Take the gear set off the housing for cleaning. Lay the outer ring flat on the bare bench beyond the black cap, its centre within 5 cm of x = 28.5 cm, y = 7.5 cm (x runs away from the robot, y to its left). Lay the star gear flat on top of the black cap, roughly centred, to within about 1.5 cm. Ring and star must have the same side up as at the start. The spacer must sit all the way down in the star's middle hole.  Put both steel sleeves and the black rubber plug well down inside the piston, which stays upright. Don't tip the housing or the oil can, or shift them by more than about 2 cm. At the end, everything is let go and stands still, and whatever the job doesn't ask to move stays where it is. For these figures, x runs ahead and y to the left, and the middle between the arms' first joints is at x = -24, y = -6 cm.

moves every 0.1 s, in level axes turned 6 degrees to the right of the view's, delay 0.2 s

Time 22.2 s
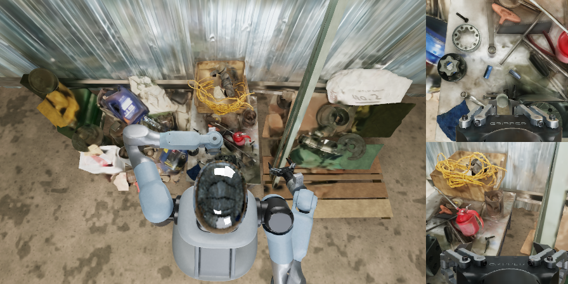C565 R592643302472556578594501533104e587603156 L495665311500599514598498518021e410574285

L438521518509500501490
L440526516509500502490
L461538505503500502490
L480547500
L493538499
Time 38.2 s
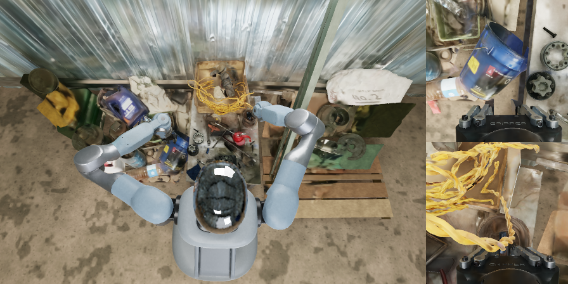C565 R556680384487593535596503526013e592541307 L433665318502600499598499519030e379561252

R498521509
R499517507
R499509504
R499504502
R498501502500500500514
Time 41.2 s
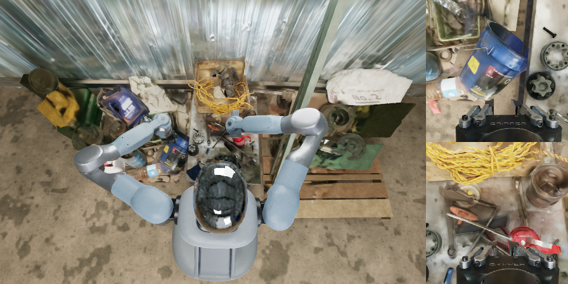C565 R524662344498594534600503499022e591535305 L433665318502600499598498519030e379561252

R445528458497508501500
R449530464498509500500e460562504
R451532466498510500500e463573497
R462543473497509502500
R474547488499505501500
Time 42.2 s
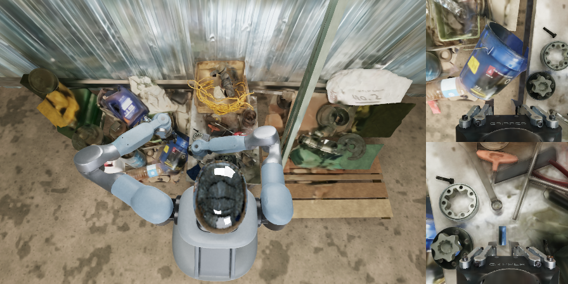C565 R489694318504596529597503477022e566585306 L433665318502600499598498519030e379561252

R500500502
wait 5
R501507502500500500507
R502514504500499500507
R503516504500499500505
R503515503e503515493
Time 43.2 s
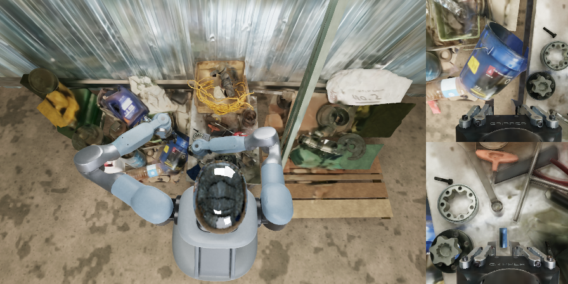C565 R489696320504596529597503477026e566587305 L433665318502600499598498519030e379561252

R502512502e503515493
R502510500
R501506502
R500504502
R499502500500500500472
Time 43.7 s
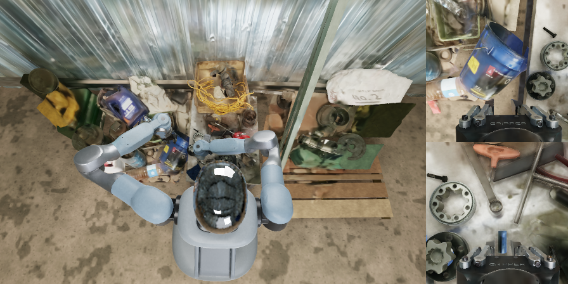C565 R490702321504596529597503478028e567592303 L433665318502600499598498519030e379561252

R499501499500500500472
R499500499500500500483
R499500499500500500486
R499500499500500500486
R499500499500500500486
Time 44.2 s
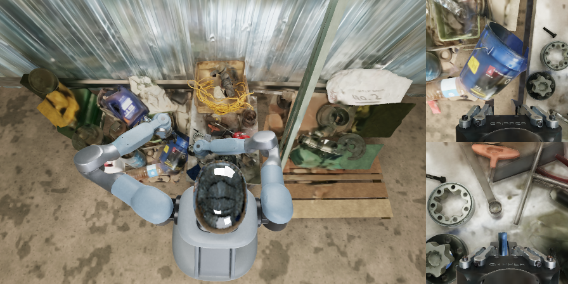C565 R490703322504596529597503477016e567592303 L433665318502600499598498519030e379561252

R499494498
R499488496
R498479495
R498473494
R498482497
R498493499e504501500
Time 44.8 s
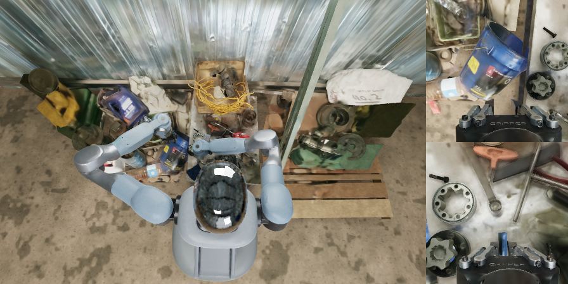C565 R490698320504596529597503477016e567590304 L433665318502600499598498519030e379561252

hold
hold
hold
hold
hold
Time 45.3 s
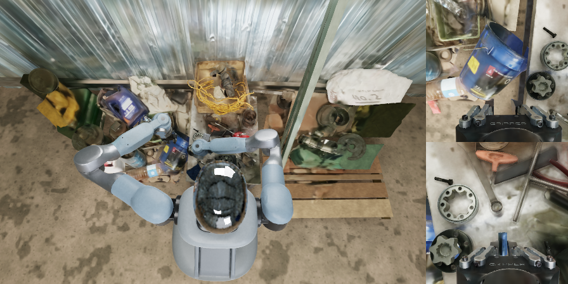C565 R489695319504596529597503477016e568589304 L433665318502600499598498519030e379561252

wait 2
R501488498
R501476496
R509461503500497501490
R519453510501495501490
R534457525502493500490
R540464530502491500490
R547468536502492500490
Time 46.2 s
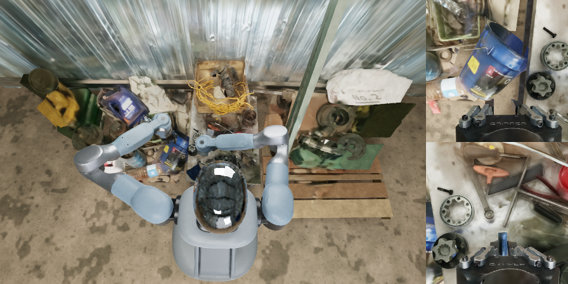C565 R496680321503596529598503482016e578580306 L433665318502600499598498519030e379561252

R545468535502491501490
R545468536502492501490
R545468536502492501490
R545473539502492501490
R547478542503492500490
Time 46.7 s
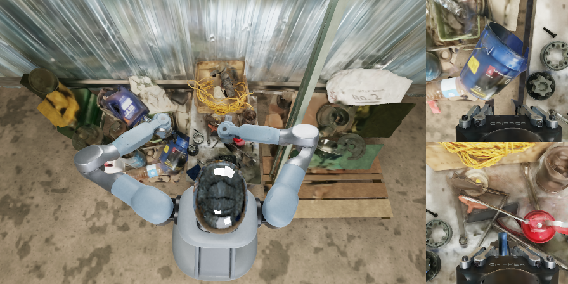C565 R520664339497595532600503498016e603565302 L433665318502600499598498519030e379561252

R548490546503492500490
R549499548502492500490
R549512549501493499490
R546518551502493499490
R540527546501494499490
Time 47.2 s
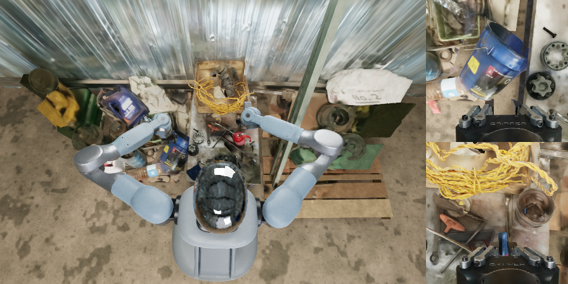C565 R542657361490593534598505517016e618558293 L433665318502600499598498519030e379561252

R538532543500496499490
R521538532
R509543523e477509516
R501541513e476506516
R503533511
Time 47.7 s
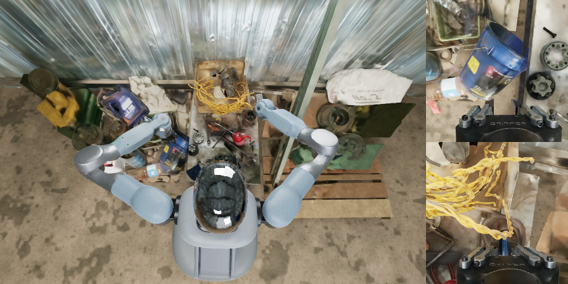C565 R556671382486593535596504526016e616562294 L433665318502600499598498519030e379561252

R503527512
R500528509
R501524508e482504510
R502520506e483500509
R503510506
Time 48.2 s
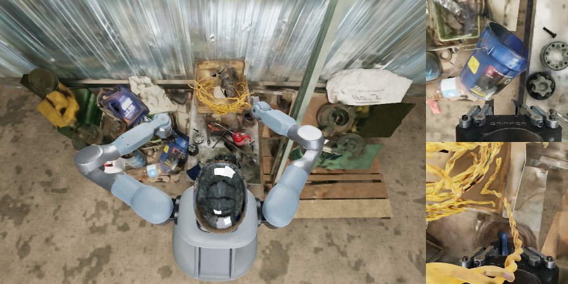C565 R555687387487593535596504526016e606567300 L433665318502600499598498519030e379561252

R503504505
R501502502501500500514
R500502500500500500510e497495503
R500502498500500500508e496495503
hold
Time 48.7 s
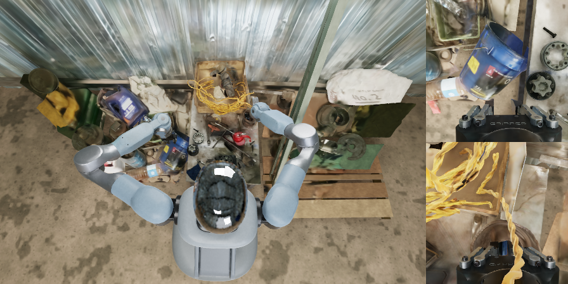C565 R555691389487593535597504526020e602567302 L433665318502600499598498519030e379561252

hold
hold
hold
hold
hold
hold
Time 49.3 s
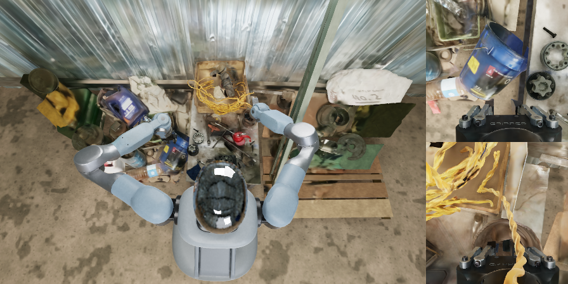C565 R555691388487593535597504526024e602566302 L433665318502600499598498519030e379561252

hold
R502488496
R503475492
R504456487
R501444481
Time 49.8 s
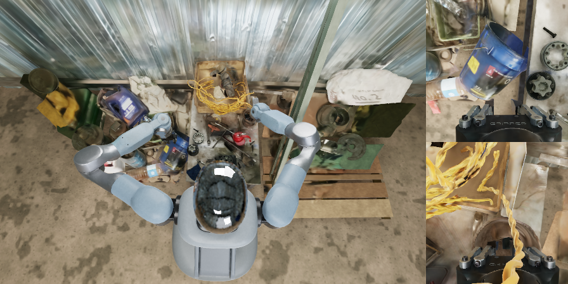C565 R556688387488593535597503525024e604563301 L433665318502600499598498519030e379561252

R503444469500498501514e534459479
R505451457500498501514e537462472
R513470442500498500510
R513484434
R507494428499497501500
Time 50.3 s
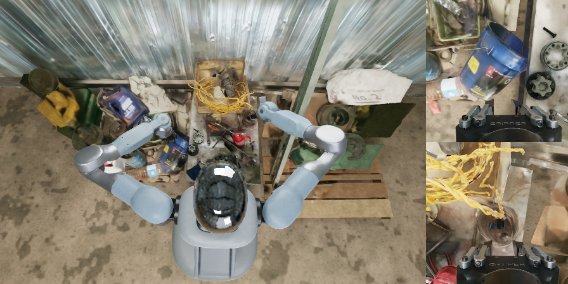C565 R562665373489593535597502525037e620548291 L433665318502600499598498519030e379561252

R500496428500497501500
R489502429
R481507429
R475510429499497501500
R475512429498497501500
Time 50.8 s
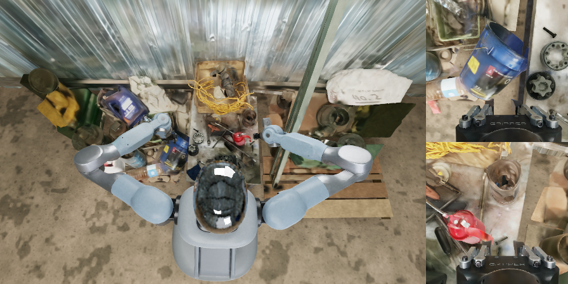C565 R566663339488593536596502526038e637546272 L433665318502600499598498519030e379561252

R475513429498497501500e506521492
R476513430e504526494
R474512430
R473512430
R474525435499497501500
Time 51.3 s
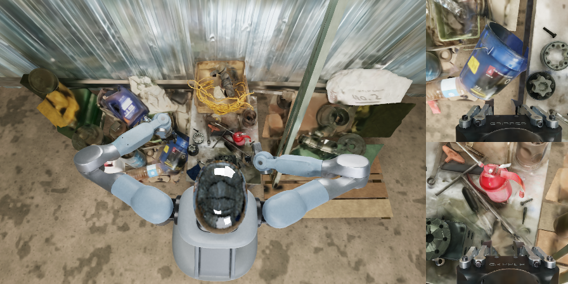C565 R556669306488593536596502529038e639555269 L433665318502600499598498519030e379561252

R475537442498497501500e477549522
R482547465e478549515
R487551488
R493539505
R497526508
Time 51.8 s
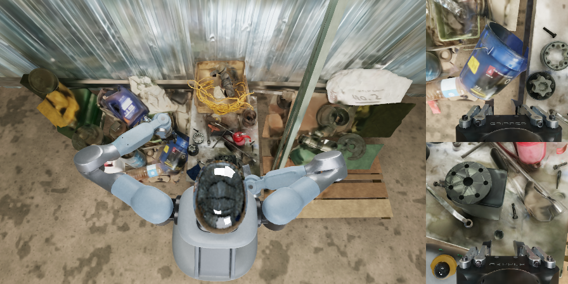C565 R545685281485593534595503531038e631573277 L433665318502600499598498519030e379561252

R498512508
R498504504e501505497
R497500502e502503496
R499499502
R500499503
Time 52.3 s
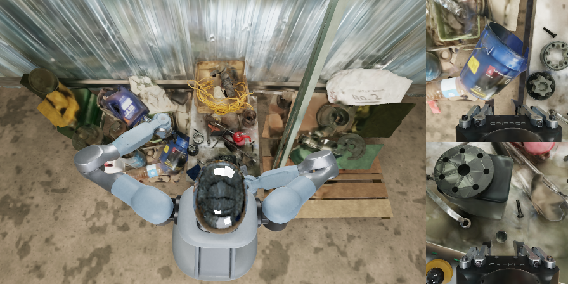C565 R543695282486593534595503531038e626579280 L433665318502600499598498519030e379561252

R499499503
R499499502
hold
hold
hold
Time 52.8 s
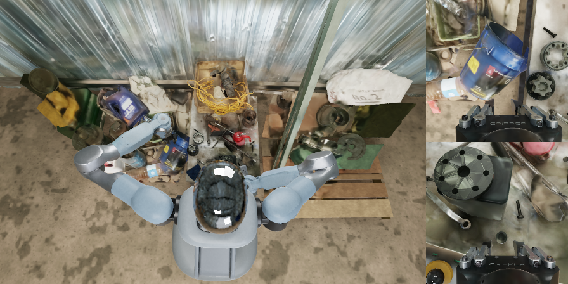C565 R543694283486593534595503531038e626580279 L433665318502600499598498519030e379561252

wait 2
R500508501
R499515502
R498516503
R498513504
R498511504
R498509504
R498507502
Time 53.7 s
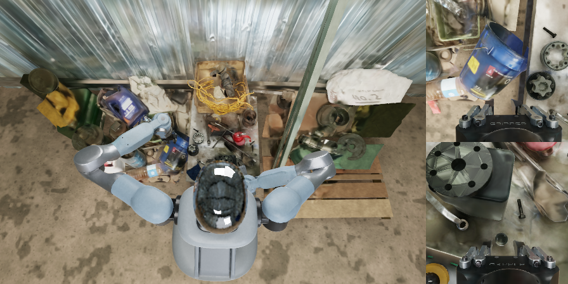C565 R543700284486593534595503531038e625582280 L433665318502600499598498519030e379561252

R498505501e500505497
R498502500500500501471e501504497
R499501500500500500471
R500500500500500500480
R500500500500500500487
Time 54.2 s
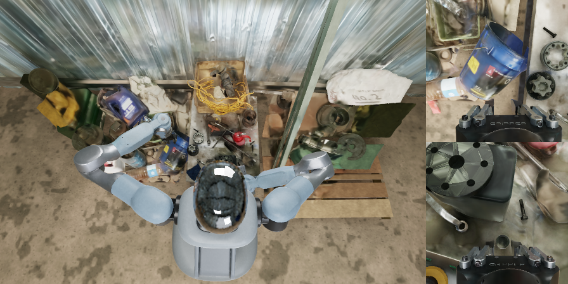C565 R542703285486593534595503531026e624584280 L433665318502600499598498519030e379561252

R500500500500500500487
R500500500500500500487
R500494498
R501488496
R502480492
R503476490
R501484493
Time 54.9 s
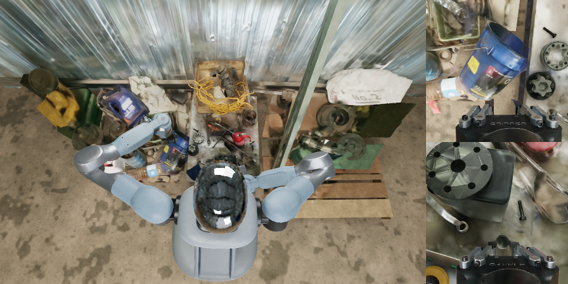C565 R543700285486593535595503531023e625583279 L433665318502600499598498519030e379561252

R499494496e505500494
R500499499e503502495
hold
hold
hold
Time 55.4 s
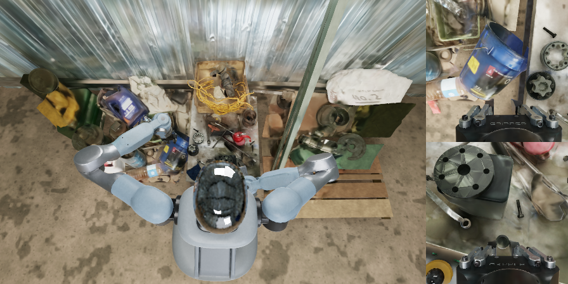C565 R543695282486593534595503531023e628581277 L433665318502600499598498519030e379561252

hold
R502487496
R504475492
R507458499
R511448507
R514454533e529466469
R515466553e524471470
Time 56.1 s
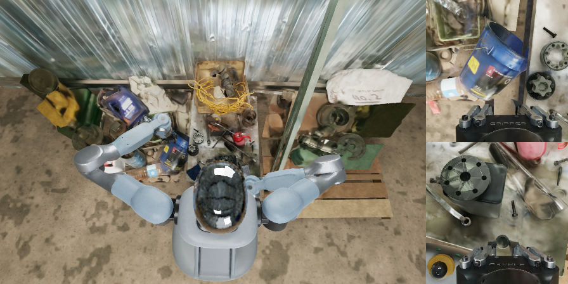C565 R547683281487593533595503531023e633575273 L433665318502600499598498519030e379561252

R520476568502502501490
R522482572503503500490
R523484573503503499490
R523485571
R524485573e499497502
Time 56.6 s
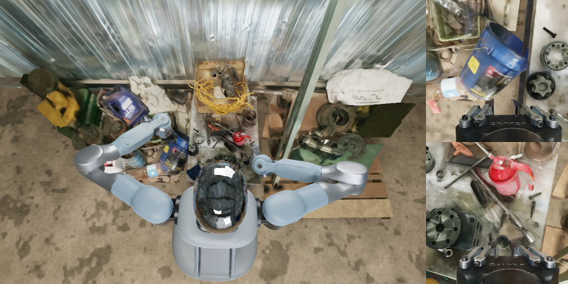C565 R555669306485593533595504531023e642561263 L433665318502600499598498519030e379561252

R524485572501503500490e497499506
R519488572501503500490
R515489573
R506495573501502500490
R499499574501503500490
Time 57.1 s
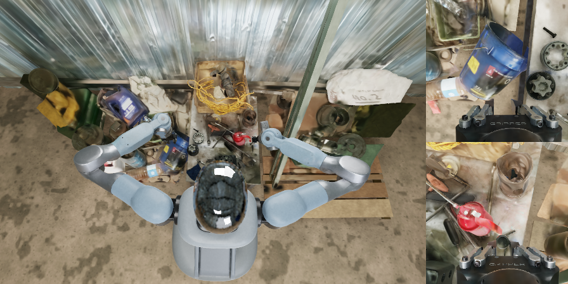C565 R564663340486593534596504529023e639559268 L433665318502600499598498519030e379561252

R489505571
R485508569
R487520556501502499490e459502540
R494531545501503499490
R500539528
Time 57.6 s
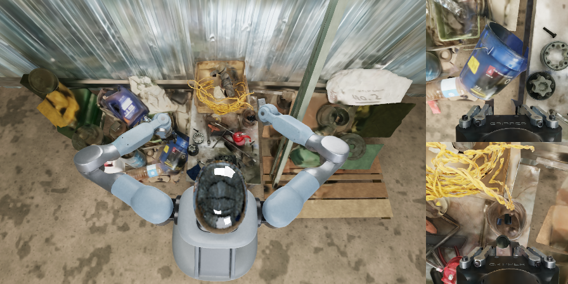C565 R557665373485593535596504528023e624561287 L433665318502600499598498519030e379561252

R502539518
R503535511e477505515
R501530510e477501515
R503522511
R502518510
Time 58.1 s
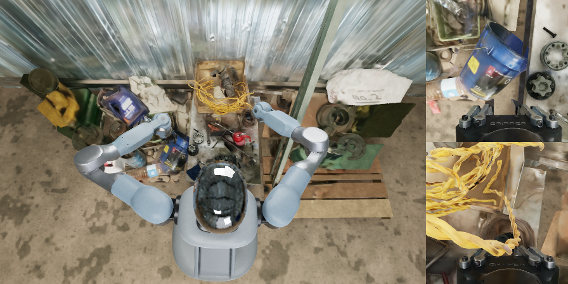C565 R555682385486593535596505526023e610566297 L433665318502600499598498519030e379561252

R502513504
R501507502e490493507
R501502502500500499514e492491506
R502499503500499498509
R502499502500500499507
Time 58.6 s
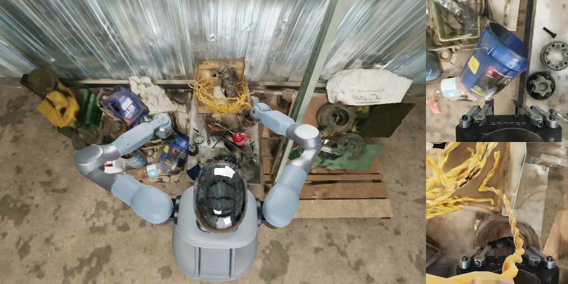C565 R555689387487593535597504526023e605567301 L433665318502600499598498519030e379561252

hold
hold
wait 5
R501487496
R503474491
R504454484
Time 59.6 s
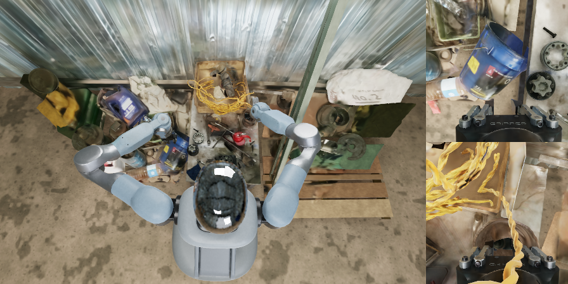C565 R555688387488593535597503526031e605564301 L433665318502600499598498519030e379561252

R502442478
R502447470e532462479
R504459461e532466475
R507479462
R505490471
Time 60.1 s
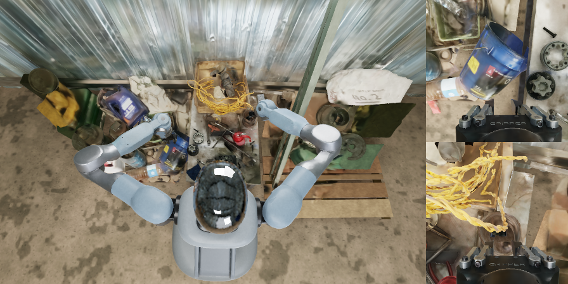C565 R560666378488593536597503525031e617551294 L433665318502600499598498519030e379561252

R500498483
R500499494e502493498
R499500498e499494501
R499500499
R498500498
